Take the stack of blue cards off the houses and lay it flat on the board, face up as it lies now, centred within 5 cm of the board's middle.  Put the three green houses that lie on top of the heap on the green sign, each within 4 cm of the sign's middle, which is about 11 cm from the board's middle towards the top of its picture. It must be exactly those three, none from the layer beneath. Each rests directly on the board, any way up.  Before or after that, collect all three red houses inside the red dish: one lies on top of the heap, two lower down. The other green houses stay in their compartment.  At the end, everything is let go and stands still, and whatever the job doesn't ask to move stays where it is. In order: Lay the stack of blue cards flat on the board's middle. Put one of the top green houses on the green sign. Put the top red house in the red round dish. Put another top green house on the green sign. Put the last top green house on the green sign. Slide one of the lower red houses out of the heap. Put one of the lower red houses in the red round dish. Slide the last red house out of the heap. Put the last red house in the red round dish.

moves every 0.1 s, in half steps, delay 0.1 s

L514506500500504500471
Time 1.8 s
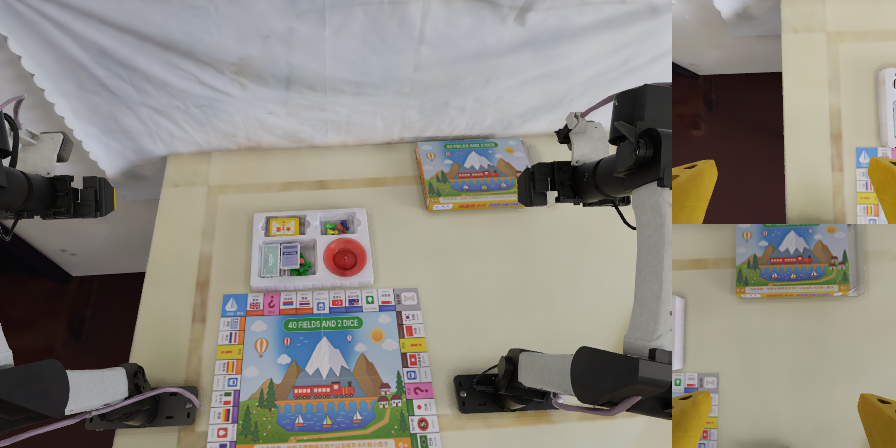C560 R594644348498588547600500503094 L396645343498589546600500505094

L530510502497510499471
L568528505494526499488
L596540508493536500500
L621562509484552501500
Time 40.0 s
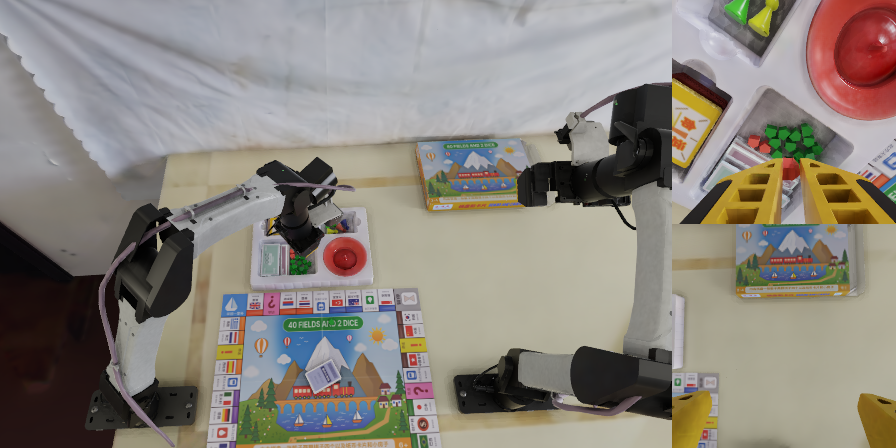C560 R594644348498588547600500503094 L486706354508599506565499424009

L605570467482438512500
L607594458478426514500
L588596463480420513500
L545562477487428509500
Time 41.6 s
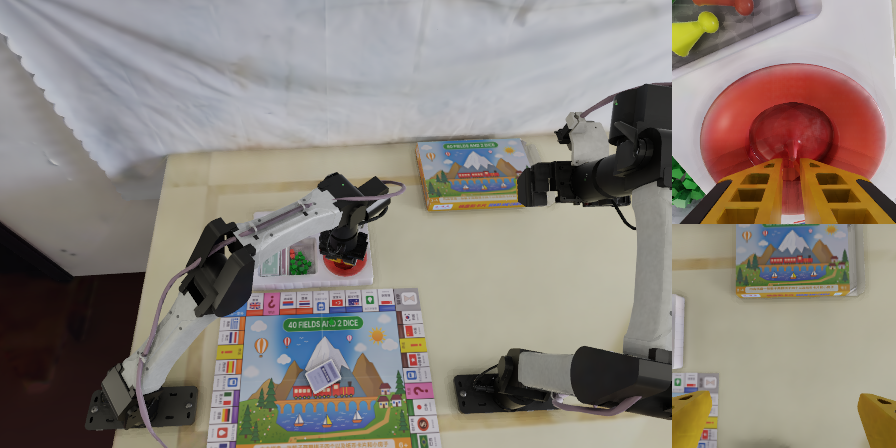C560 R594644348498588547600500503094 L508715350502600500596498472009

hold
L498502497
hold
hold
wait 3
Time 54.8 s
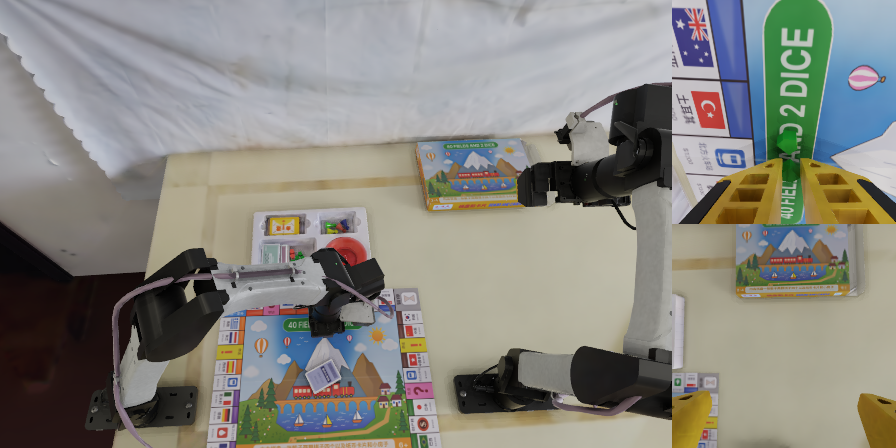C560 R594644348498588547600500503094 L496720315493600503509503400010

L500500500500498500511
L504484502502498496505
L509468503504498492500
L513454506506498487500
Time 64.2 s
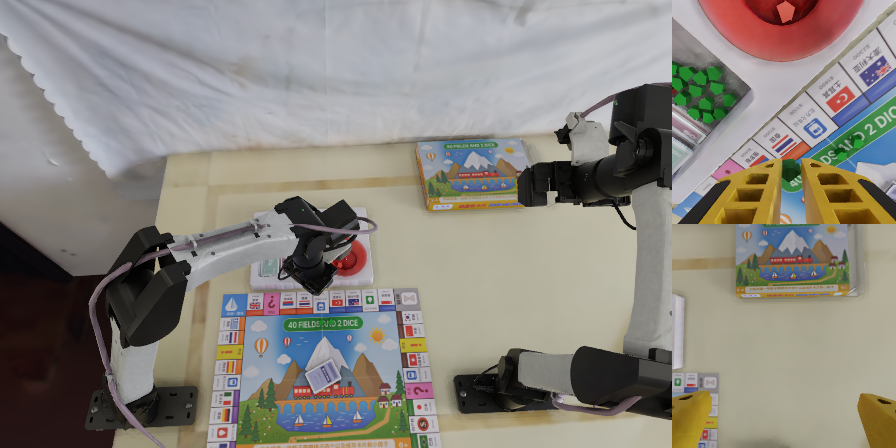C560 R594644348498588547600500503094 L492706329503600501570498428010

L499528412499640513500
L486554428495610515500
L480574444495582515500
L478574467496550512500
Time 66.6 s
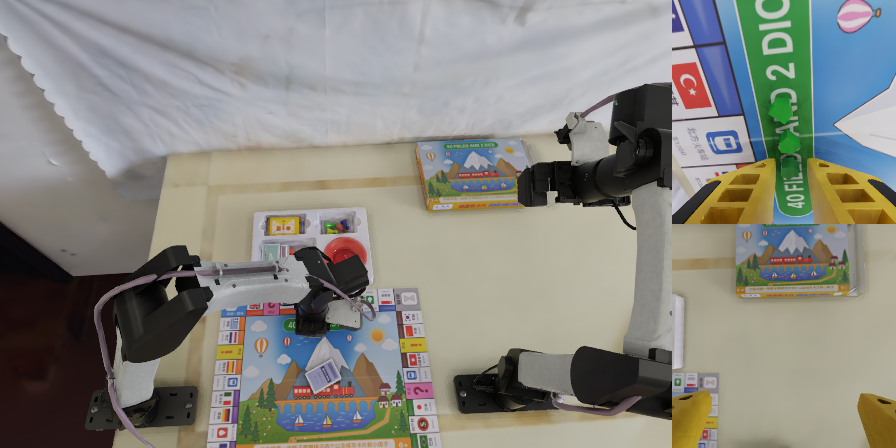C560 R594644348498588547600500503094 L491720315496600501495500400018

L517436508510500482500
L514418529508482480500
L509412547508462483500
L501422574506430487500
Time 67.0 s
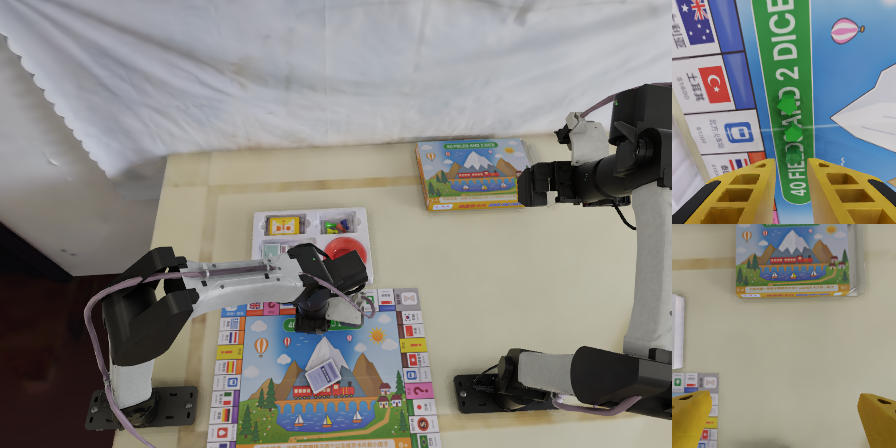C560 R594644348498588547600500503094 L492715316500600503497503400018

L488430601505400489500
L478448615504378492500
L469470614499368496500
L463492611497362499500
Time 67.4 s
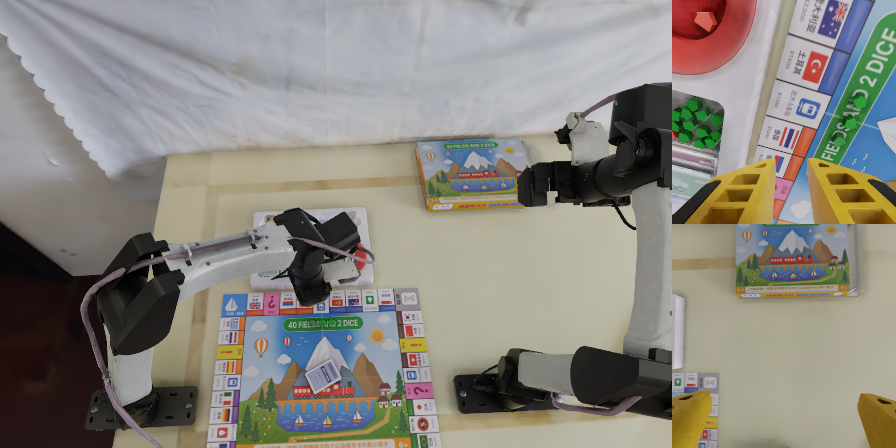C560 R594644348498588547600500503094 L490706329502600504542503409018

L457498610496358501500
L459496613499360498495
L461494615501364497495
L468492593501388497493
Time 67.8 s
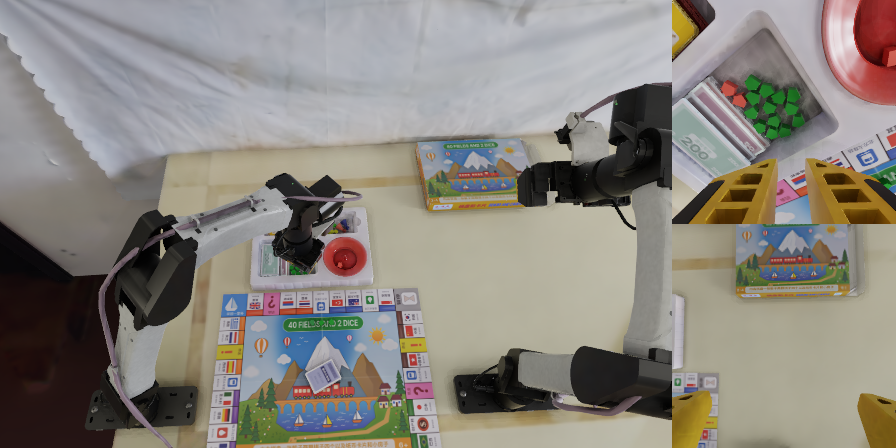C560 R594644348498588547600500503094 L483708346497600500589503455015

L477494570501410497494
L486498540501440497495
L489504524499458498495
L488512515500472500495
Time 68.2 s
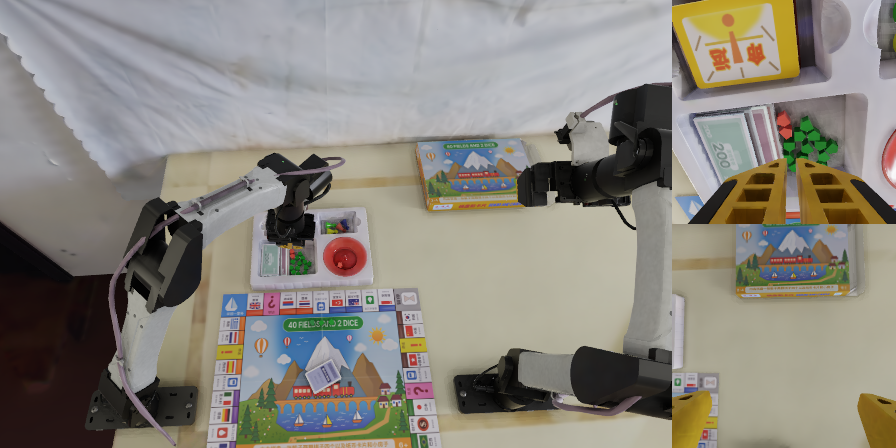C560 R594644348498588547600500503094 L479709356496600499600504494002

L489520512498480501500
L487526509498486501500
L484534508498488501500
L487530509498490501506
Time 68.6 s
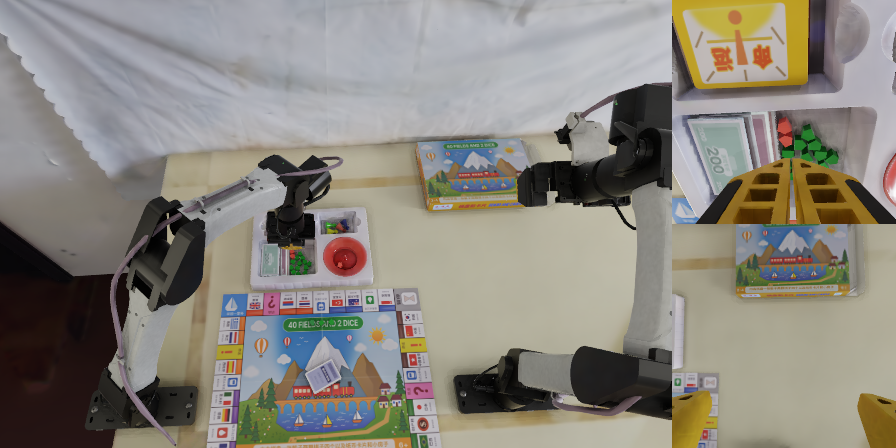C560 R594644348498588547600500503094 L479712357497600499600503501000

L491522511500490500500
L492512510502492499500
L490506507500492500500
L489502505498492501500
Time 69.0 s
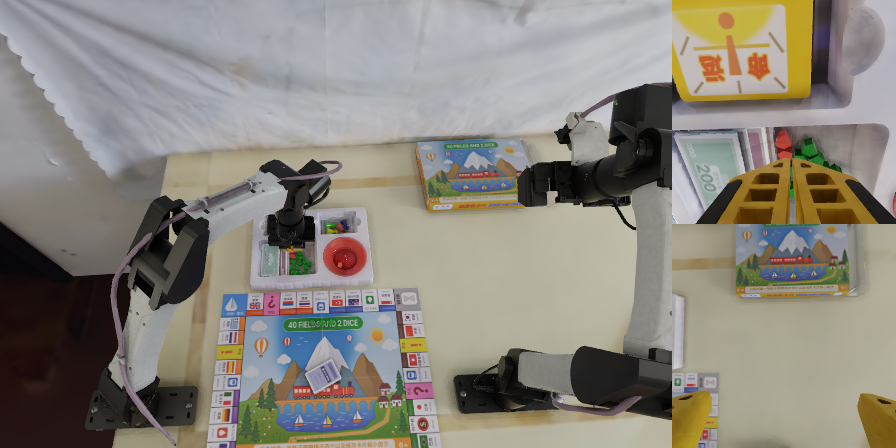C560 R594644348498588547600500503094 L479715357497600499600503502000

L490500507500492500500
L490500507500492500500
L490500507498492501500
L490500507500492500500
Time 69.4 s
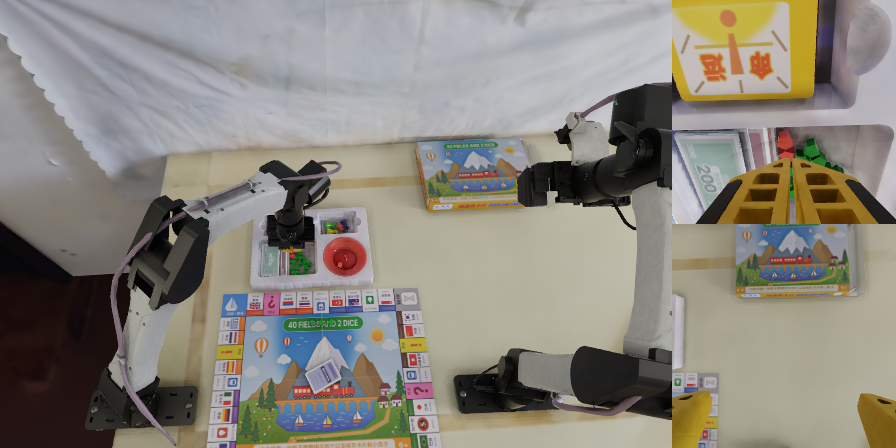C560 R594644348498588547600500503094 L478715357497600499600503502000

L493500504
hold
hold
hold
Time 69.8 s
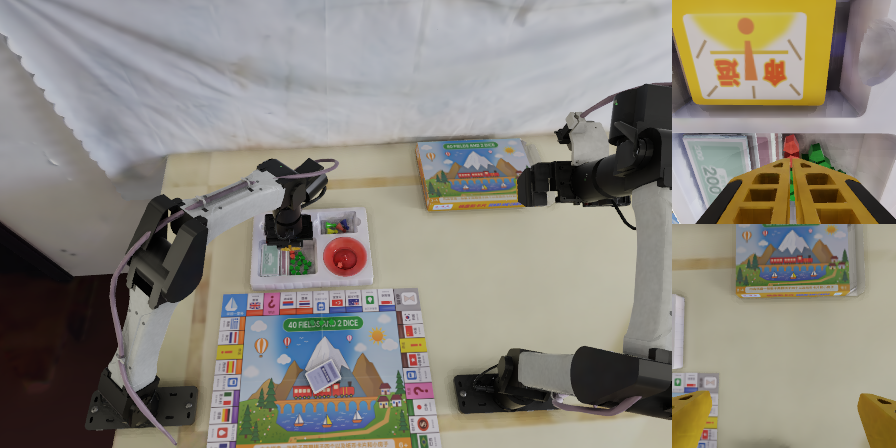C560 R594644348498588547600500503094 L477715358497600499600503506000

hold
L499504503
L499508506
L499514506498500501500
L499520503
L498522501
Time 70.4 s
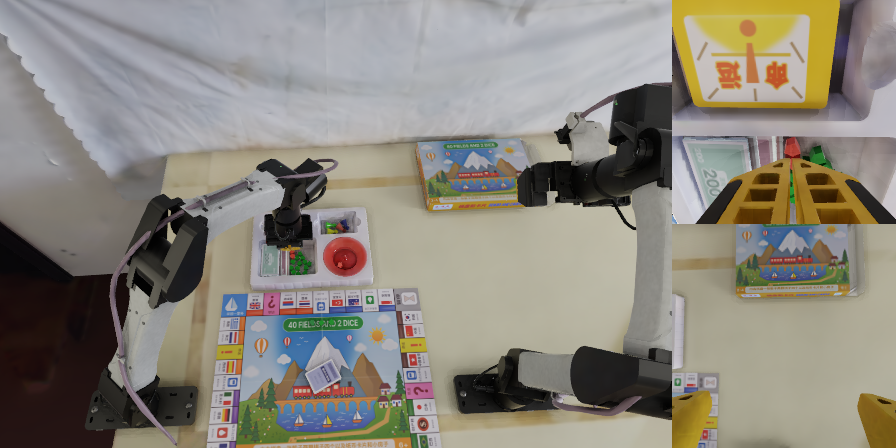C560 R594644348498588547600500503094 L477716358497600499600503506000

L500518500497500502500
L499514498
L500512500
L500510500
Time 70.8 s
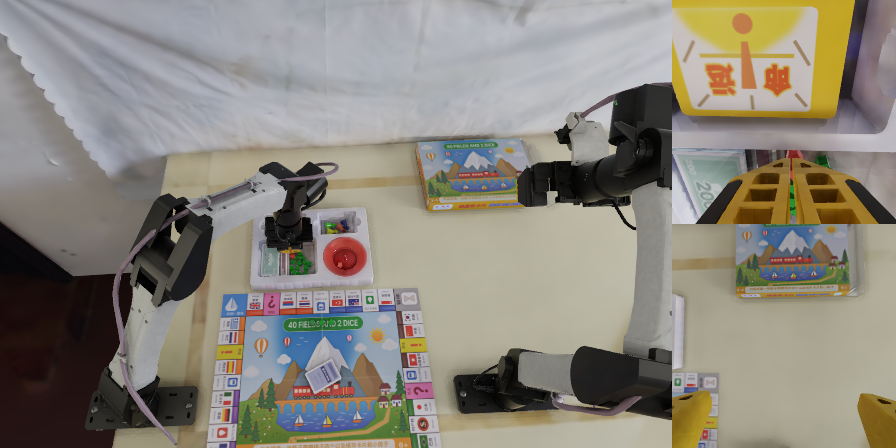C560 R594644348498588547600500503094 L477719358496600497600504506000

L500510500497500502500
L500510500
L501508502
L502506503
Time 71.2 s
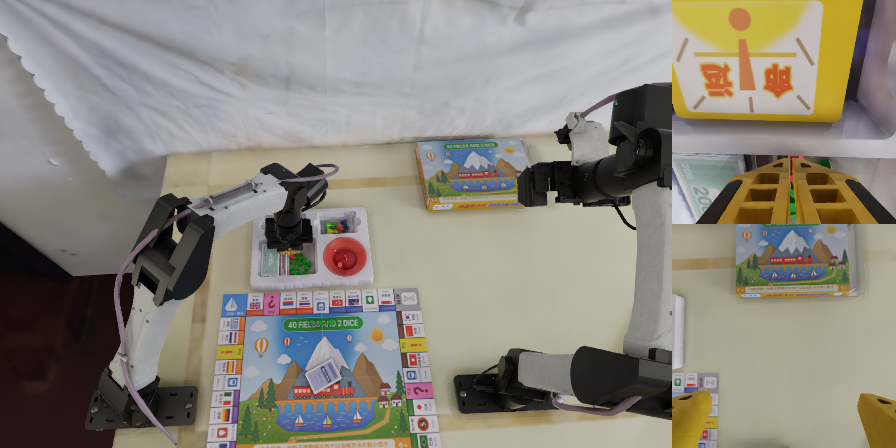C560 R594644348498588547600500503094 L477720358495600497600505506000

L502506503
L502506503
L501504502
L500504500
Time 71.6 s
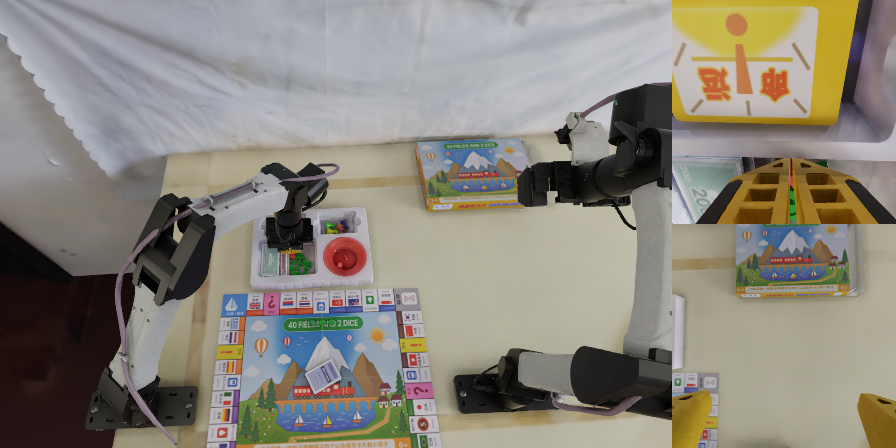C560 R594644348498588547600500503094 L477720358496600497600505506000

L500504500
L500504500
L500504500
L497504499
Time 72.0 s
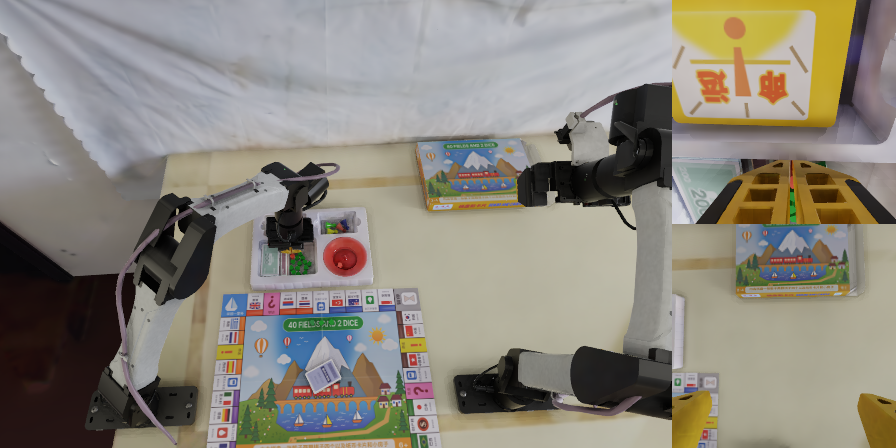C560 R594644348498588547600500503094 L477720359495600497600505506000

L497504499
L499504498
L499504498
L499504498
L504504502501502497500
L511504505503502493500
L514504507502500492500
L518506510502500489500
L524506511503502486500
L526506507503502486500
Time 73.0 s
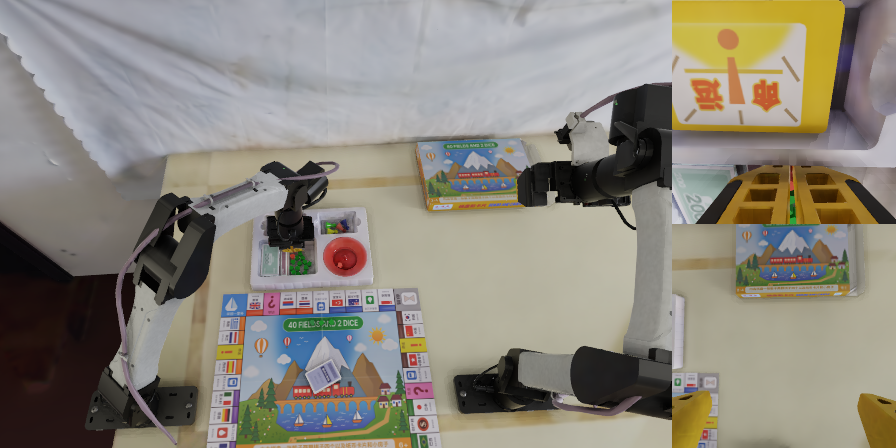C560 R594644348498588547600500503094 L478720360499600498600502507000

L521500503502502489500
L516494499502502492500
L514488500502502492500
L514480500504502492500
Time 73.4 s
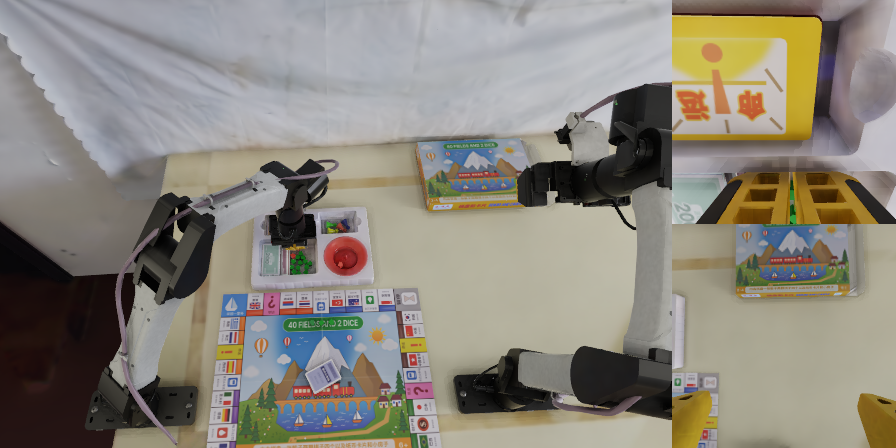C560 R594644348498588547600500503094 L480720361502600499600498507000

L517472503506502491500
L517462503509502489500
L517462503509502489500
L515464505508502490500
L513464501506502491500
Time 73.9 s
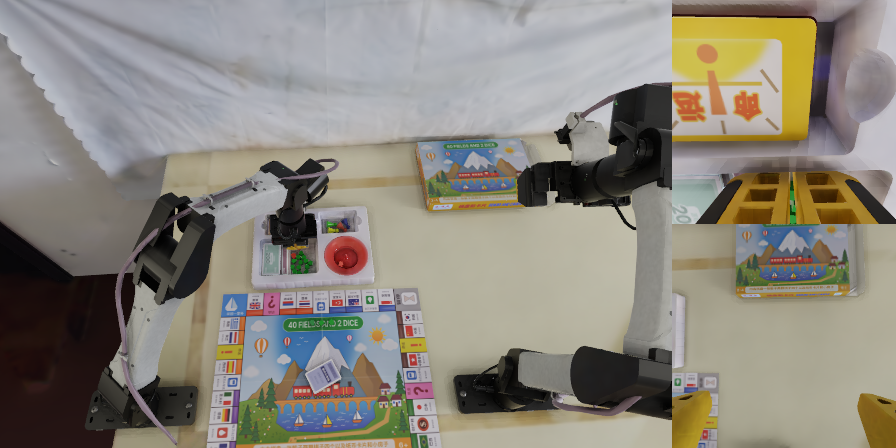C560 R594644348498588547600500503094 L481720361503600499600497507000

L511464502507502493500
L511464502507502493500
L511464502507502493500
L511464502507502493500
L508466502507502493500
L507470503507502496500
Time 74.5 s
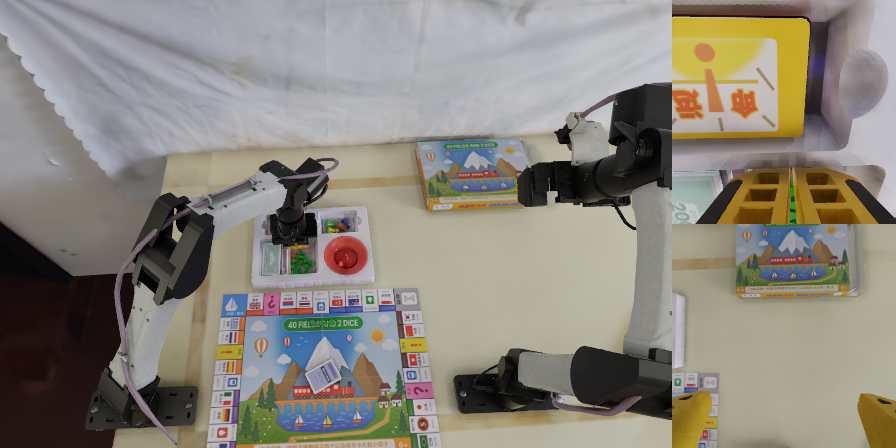C560 R594644348498588547600500503094 L481718361505600500600495507000

L503482501
L500496500
hold
hold
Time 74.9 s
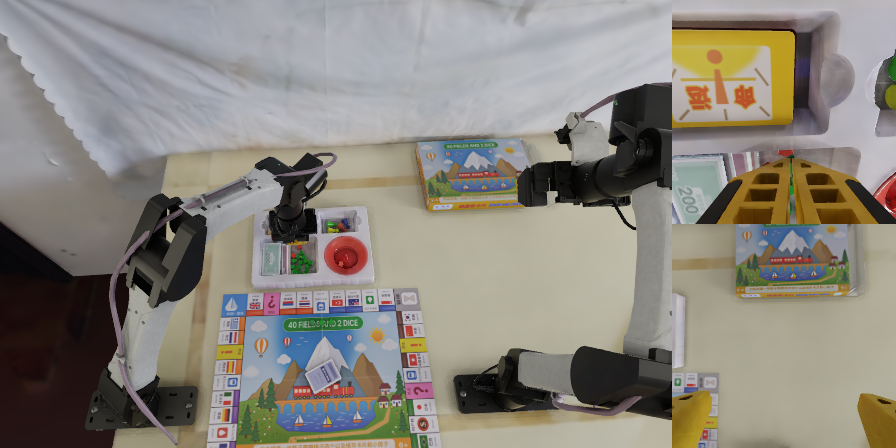C560 R594644348498588547600500503094 L482715362507600503600493507000

L504494488504502502521
L509486477511504505521
L510484475514502507512
L509482477520500508500
L496494493517496511500
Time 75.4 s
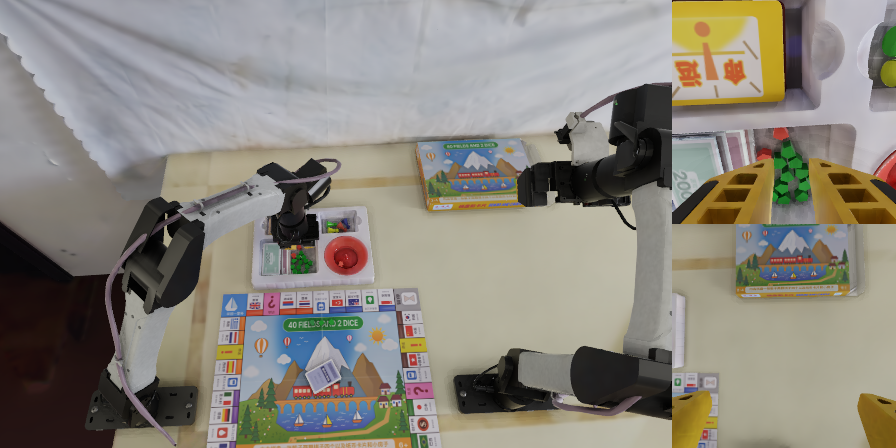C560 R594644348498588547600500503094 L484714358506600506600494503020

L481506508512492511500
L478516517509490511500
L478520517508492509500
L481520515506494508500
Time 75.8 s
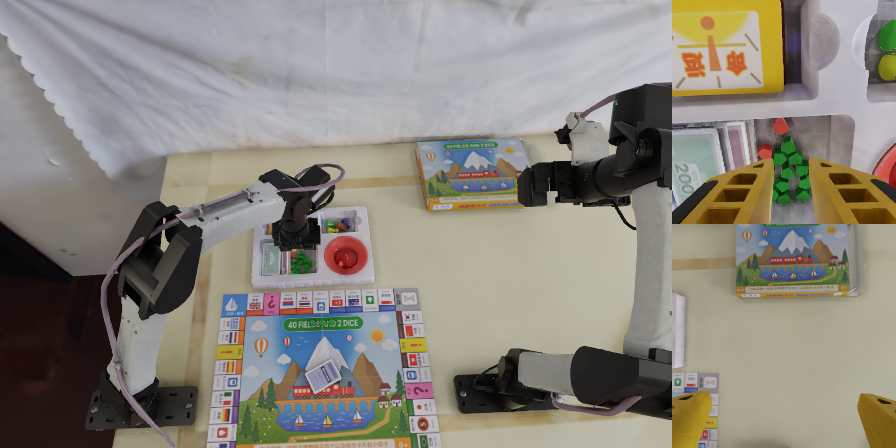C560 R594644348498588547600500503094 L483714358503599512600497503021

L482522512504494507500
L486518514503494505500
L487518513503496505500
L487514513503496505500
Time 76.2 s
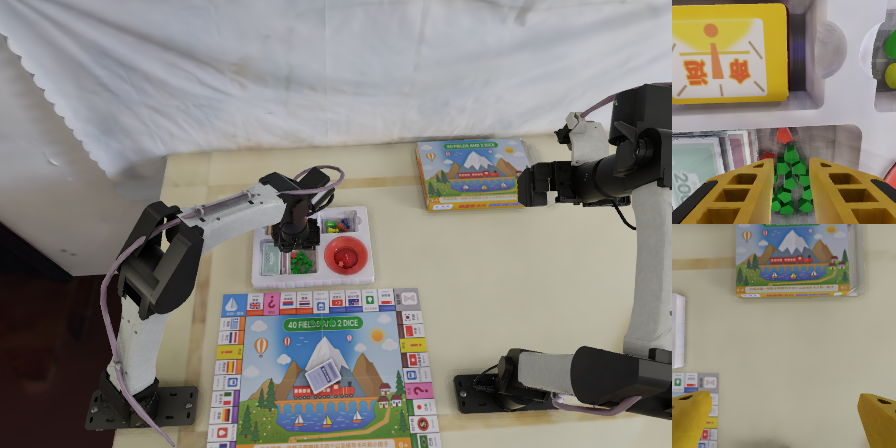C560 R594644348498588547600500503094 L483715359502599514600497503021

L488514510503496505500
L487516509502496506500
L486514507501496504500
L487514509501496504500
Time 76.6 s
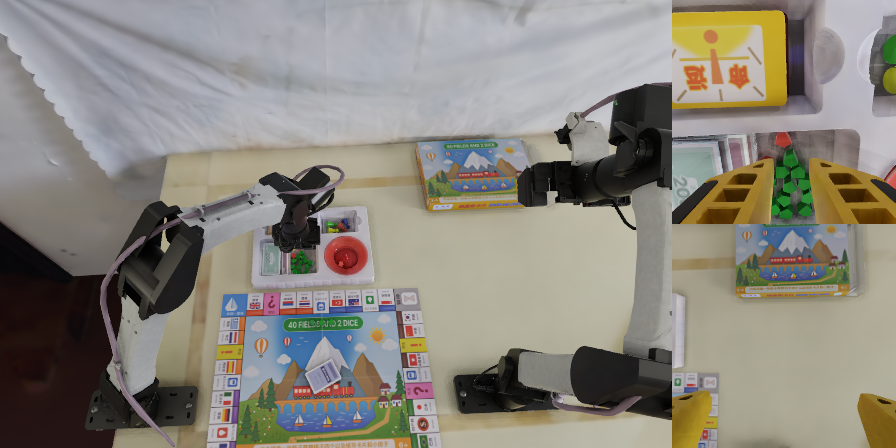C560 R594644348498588547600500503094 L483715359502599515600497504021

L487514506501496504500
L491512504
L496512501
L499510498
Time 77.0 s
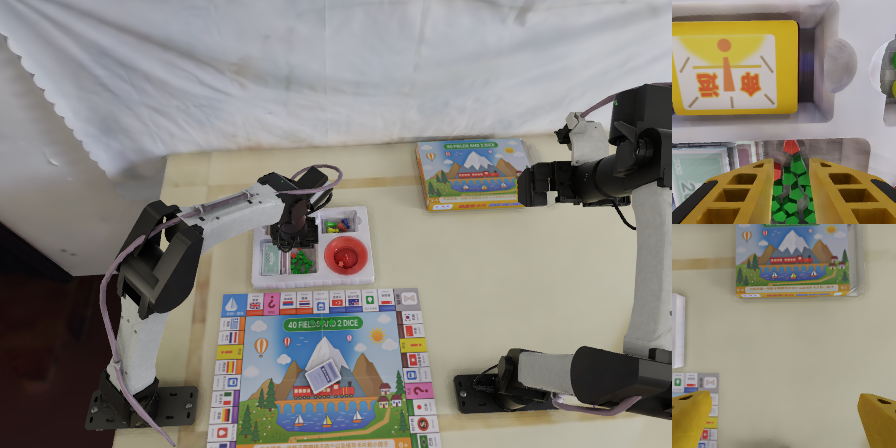C560 R594644348498588547600500503094 L481715360501599516600498505021

L499508498
L499508498
L499508498
L499508498
L500504500
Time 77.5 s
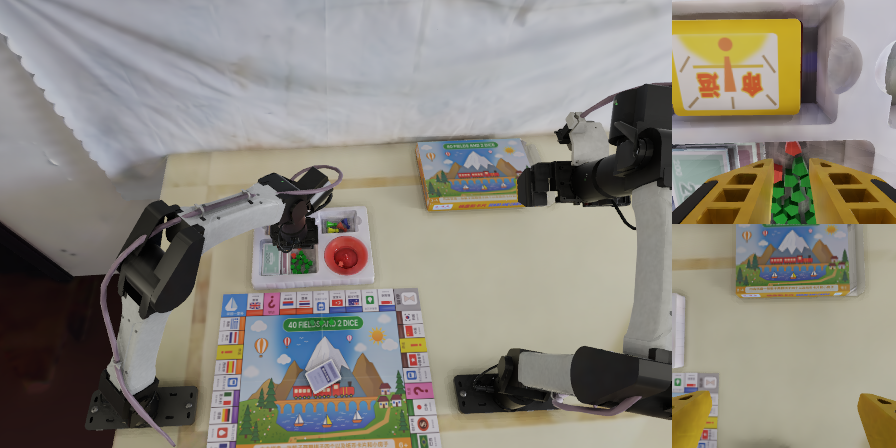C560 R594644348498588547600500503094 L481716360500599516600499505021

hold
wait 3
L501502502
L502504503
L501510504
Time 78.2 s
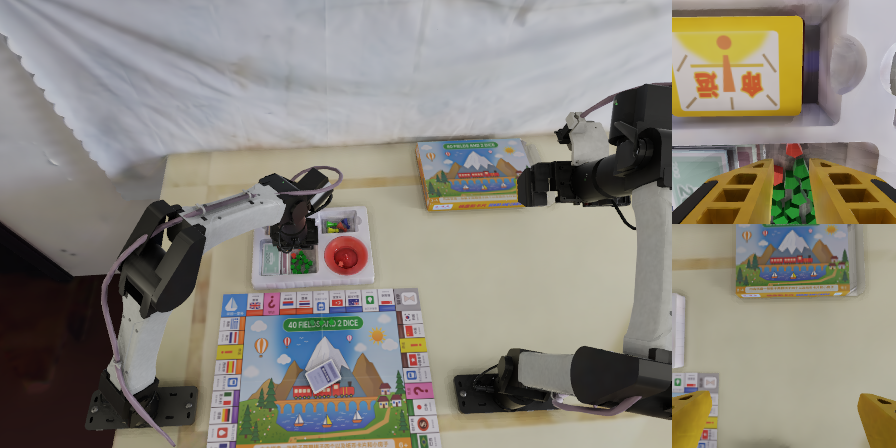C560 R594644348498588547600500503094 L481717360500599515600499505021

L501514504500498500500
L501514504
L502516503
L503512505
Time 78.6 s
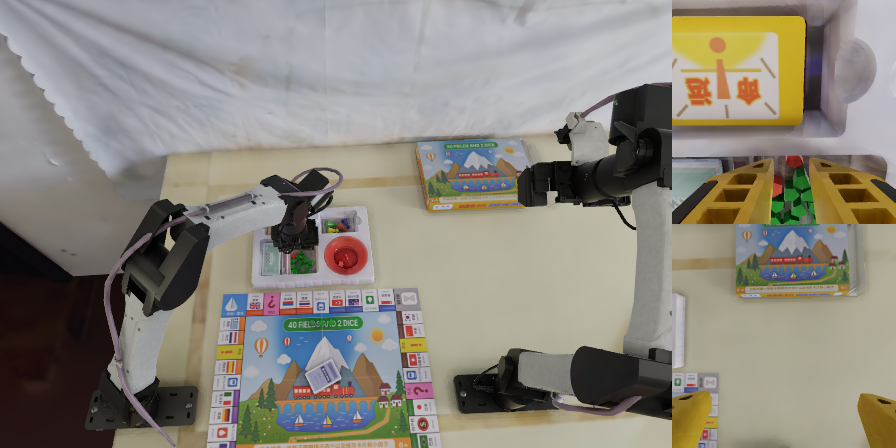C560 R594644348498588547600500503094 L481719361500599515600499506021

L503506505
L503500505
L503496505
L503496505
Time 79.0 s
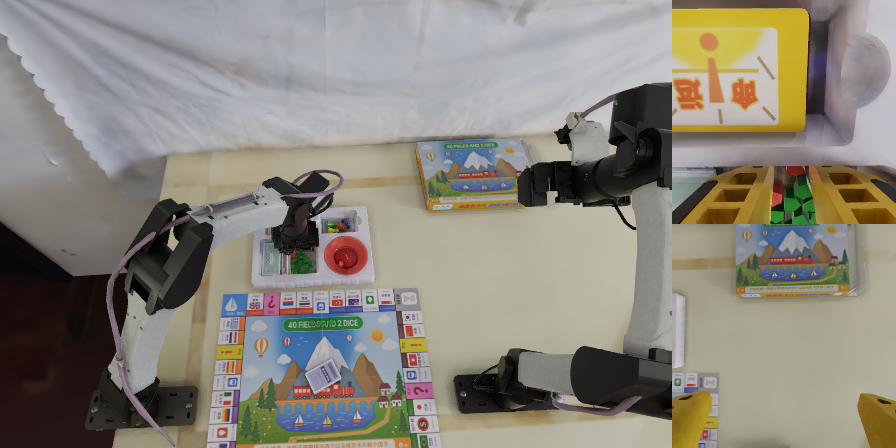C560 R594644348498588547600500503094 L481721361499599515600500506021

L503498505
L503496505
L503496505
L503496505
L503496505
L503496505
L503496505
L502496503
L501496502
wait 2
L501498502502500499495
L501498502502500499495
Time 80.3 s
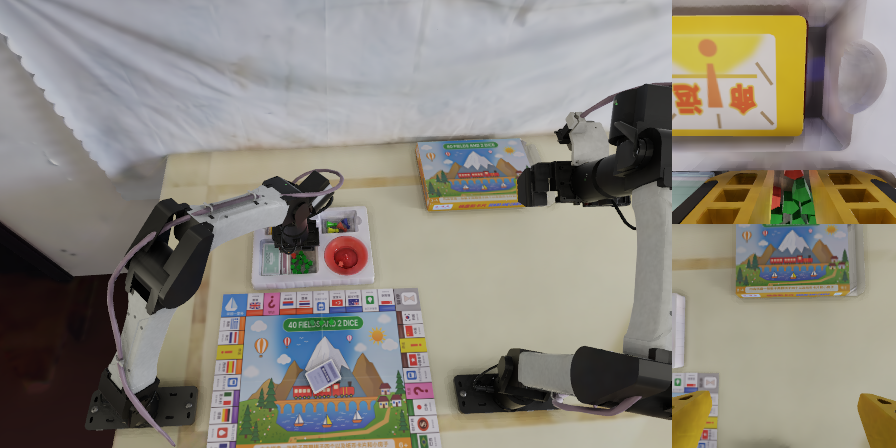C560 R594644348498588547600500503094 L481721361499599515600500506020

L500498500500500500492
L499498498500500500492
L500498500500500500494
L500498500500500500495
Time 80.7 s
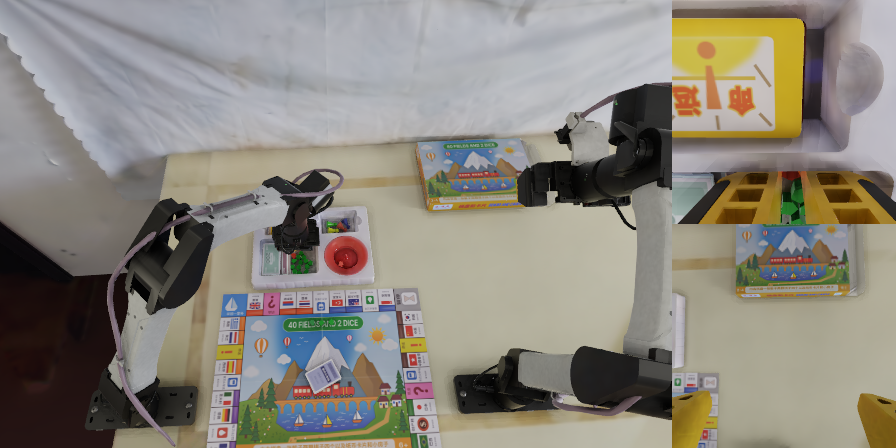C560 R594644348498588547600500503094 L481721362500599515600499506010

L500498500500500500495
L500498500500500500495
L501488502503500498506
L505476504504500495500
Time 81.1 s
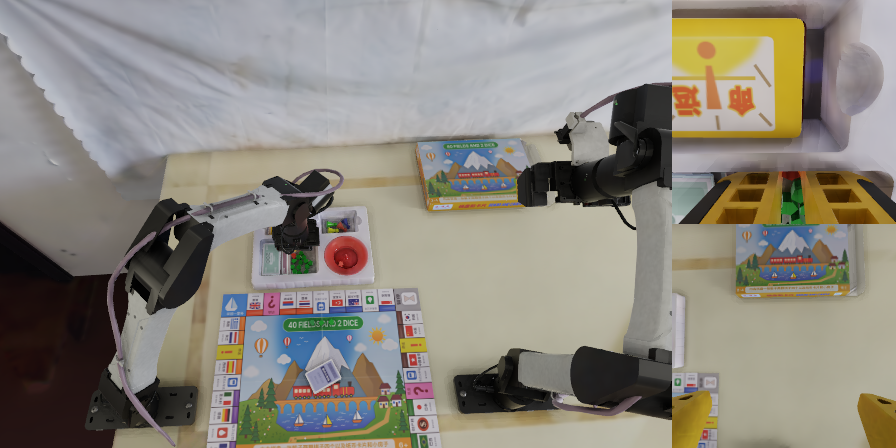C560 R594644348498588547600500503094 L481721362500599515600499506010

L507454507509500492500
L509432511514500488500
L512414514516500485500
L513402513518500483500
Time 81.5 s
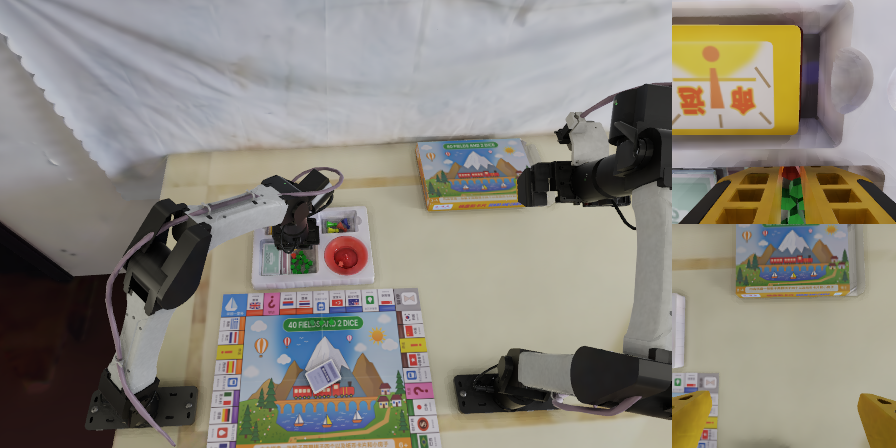C560 R594644348498588547600500503094 L482718362501599517600498506010

L508426509514500488500
L506450506509500492500
L504468502506500494500
L503472501504500495500
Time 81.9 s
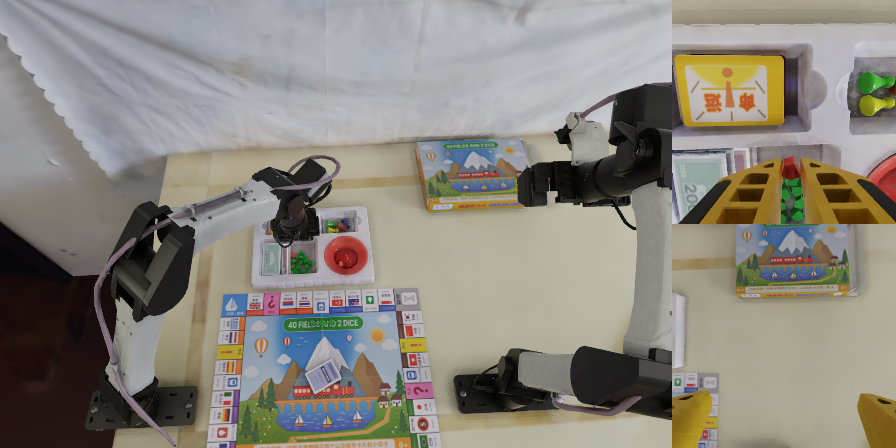C560 R594644348498588547600500503094 L483711364506597522600493506010

L503472501504500495500
L503472501504500495500
L503474501504502495500
L502480499
L501492497
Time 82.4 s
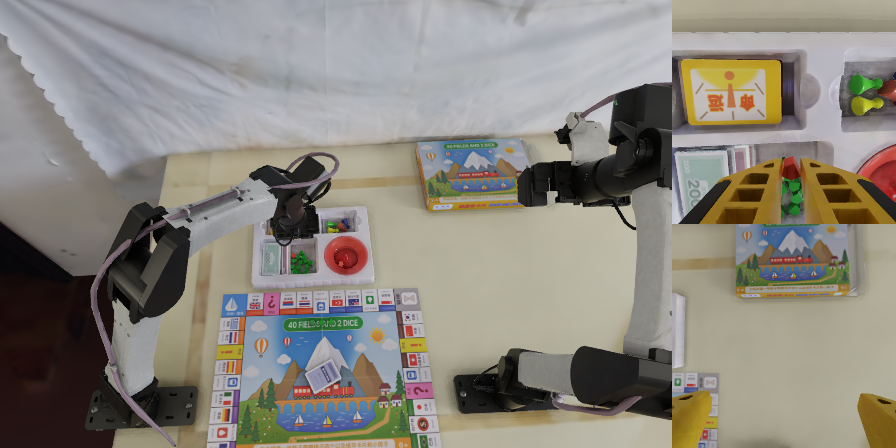C560 R594644348498588547600500503094 L483708364507597524599491506010

hold
L499506496
L499506496
L498506497
L499506498
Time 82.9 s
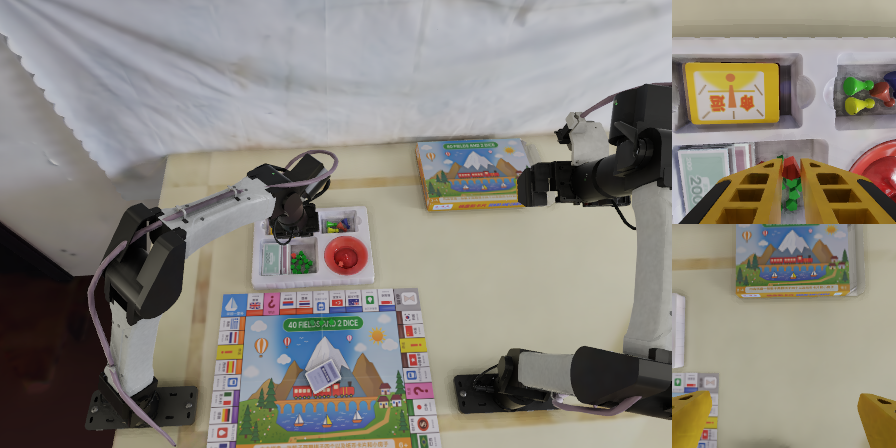C560 R594644348498588547600500503094 L484706364508597525599490506010

L499506498
L499506498
L498506497
L499506498
L511510495
L522516493495502503500
L559536492489506505500
L596554497484510508500
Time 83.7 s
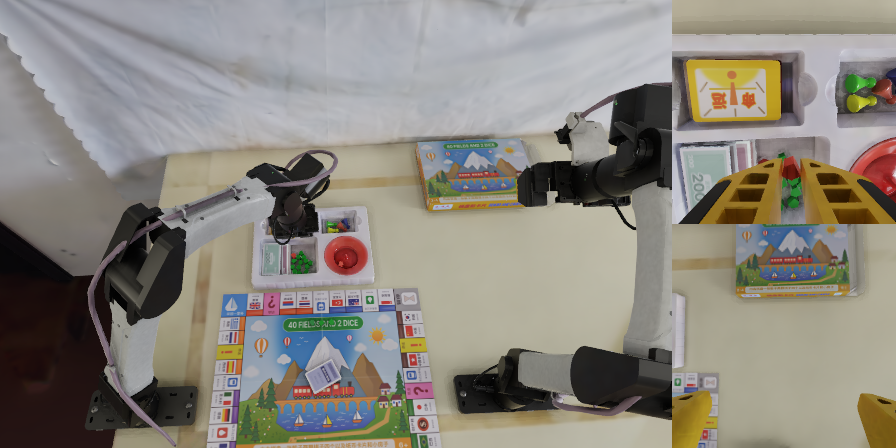C560 R594644348498588547600500503094 L484706364508597523599491506010

L643610502473514510500
L658636506472514511500
L622626503480508506500
L500500500500500500500
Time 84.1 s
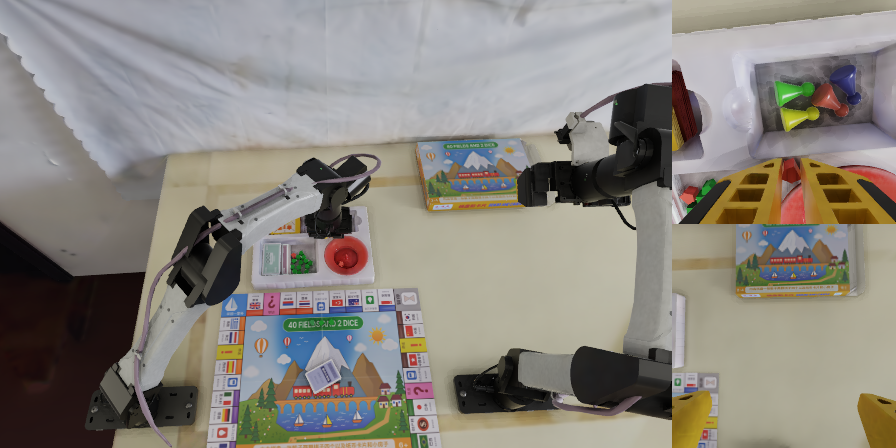C560 R594644348498588547600500503094 L500714366502599513600498498010

L500500500500500500500
L480496477494500506500
L497500492
L504498499
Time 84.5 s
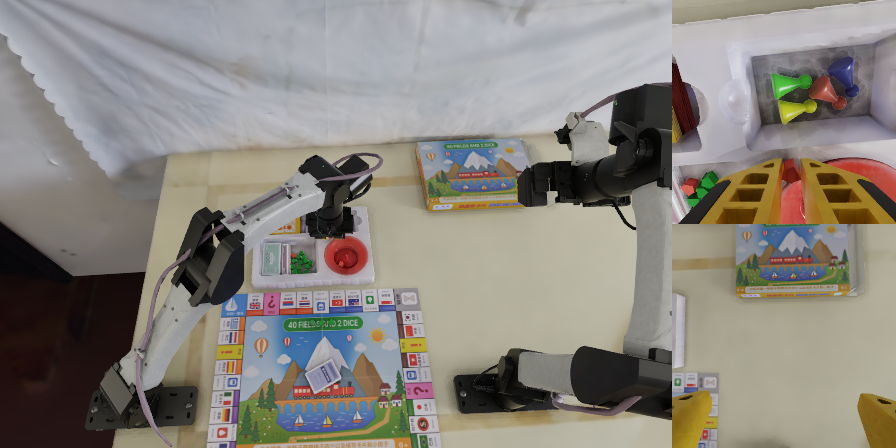C560 R594644348498588547600500503094 L500714365502599511600499498010

L504498499
L507482500503500498500
L509466503507500496500
L511452505509500492500
L514436507512500490500
L512432507512500490500
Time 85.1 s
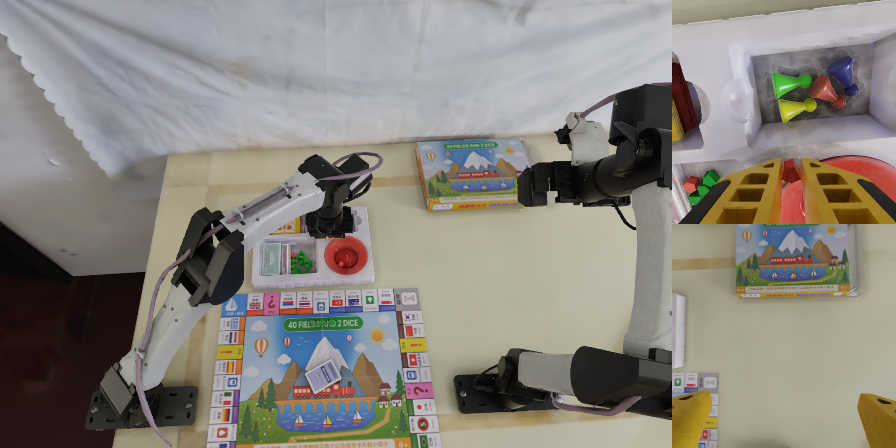C560 R594644348498588547600500503094 L500713365502599511600498498010

L512436507512500490500
L517456501509498489500
L522472493506494487500
L529490479504488481500
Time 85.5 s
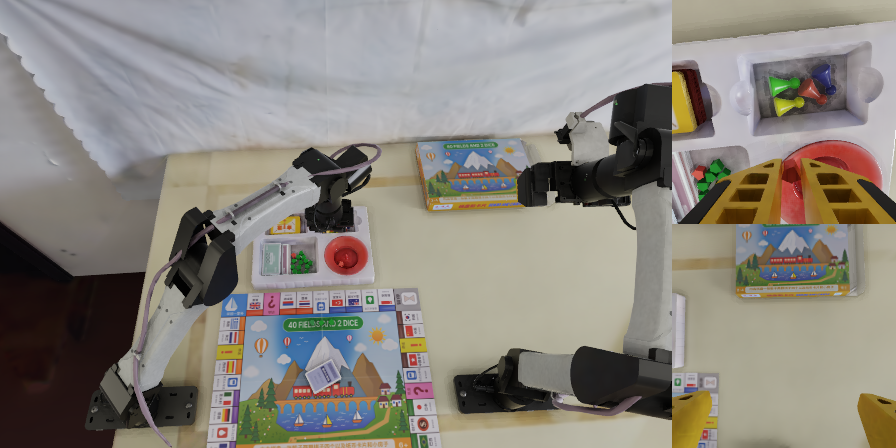C560 R594644348498588547600500503094 L501706366506599515600494498010

L536502467502482477500
L534506454497480478500
L536506450495480477500
L525500462493486483500
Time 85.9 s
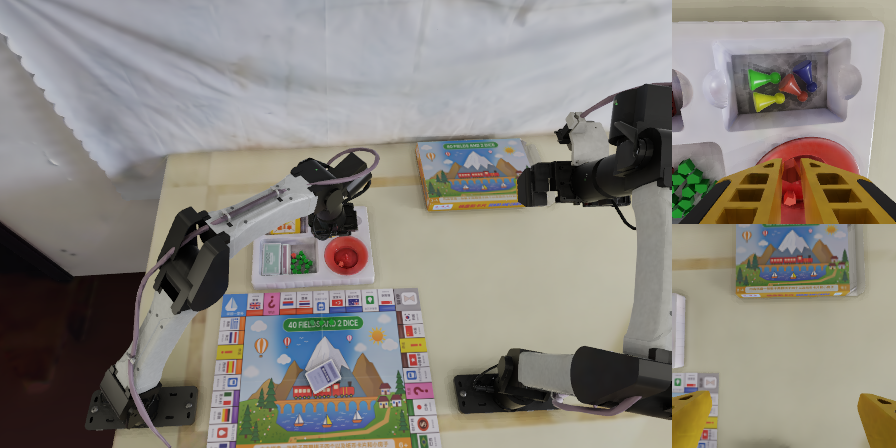C560 R594644348498588547600500503094 L505708363515597518599484504010

L513494477495490489500
L508490487498492494500
L507488493501494494500
L507488493501496494500
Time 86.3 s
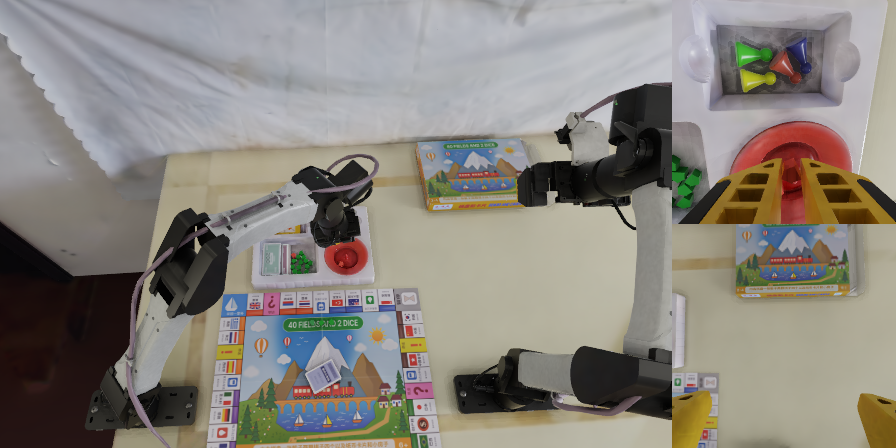C560 R594644348498588547600500503094 L507709360518597517598480509010

L507488493
L507490493
L506494494
L504500495
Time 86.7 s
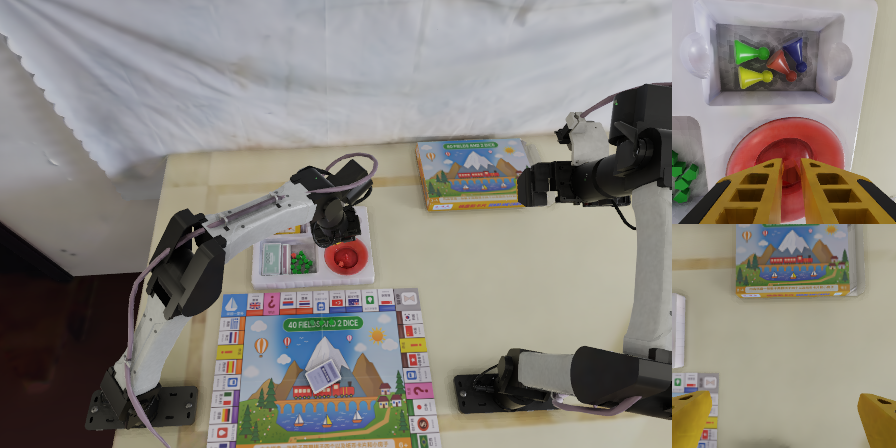C560 R594644348498588547600500503094 L508708360520596518597478510010

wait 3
L497510499499500503500
L497520499498500504500
L496532498494500506500
L495542496494500509500
L493548497494500509500
L492554496492500510500
L492556496492500510500
L492558496491500511500
L492558496491500511500
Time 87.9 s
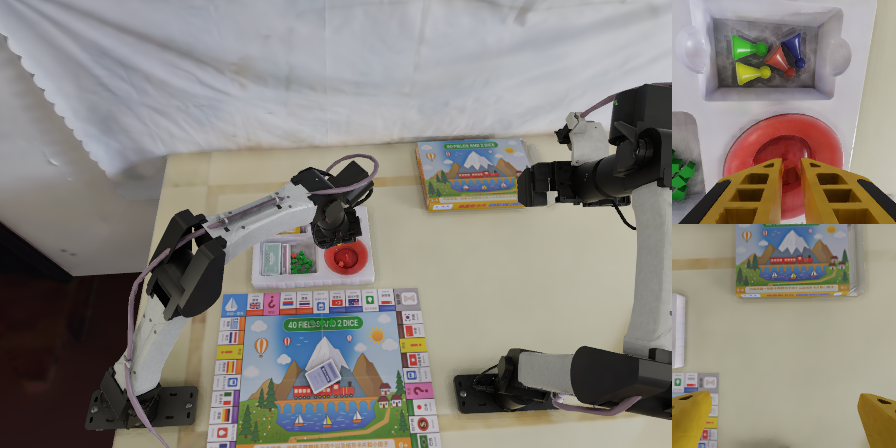C560 R594644348498588547600500503094 L508708359520597517597478511010

L492554496492500510500
L493548497494500509500
L493544497494500509500
L495540496496500508500
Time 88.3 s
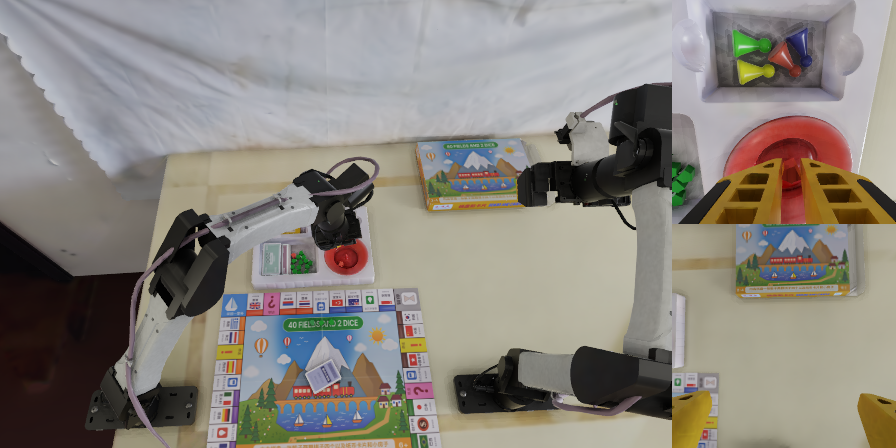C560 R594644348498588547600500503094 L507711359518597516597480511010

L497524499
L498506501
hold
hold
